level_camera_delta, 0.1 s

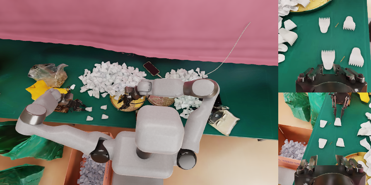R -124 1087 453, -61 79 -10, -17 0 99, 46. L -392 1216 482, 50 86 4, 7 0 -100, 25. Camera 1236, 2 89 46, 100 -2 0

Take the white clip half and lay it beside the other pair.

R500500500500500500501 L501503502501500499493
